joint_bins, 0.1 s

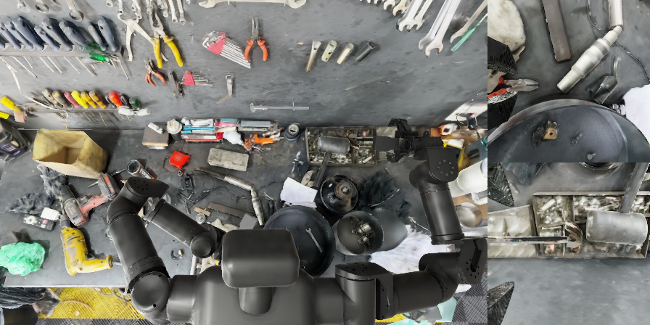R joints -24 -68 17 -91 20 7 65, 543 -509 216, 48 0 -88, 88 0 48, 95. L joints 103 147 47 -139 107 -9 69, 184 9 40, 28 -26 -92, -51 -86 9, 26. Camera 55 19 1273, 34 1 -94, 1 -100 -1

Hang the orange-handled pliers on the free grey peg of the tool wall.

128 128 128 128 128 128 128 255 129 128 128 129 127 128 128 71
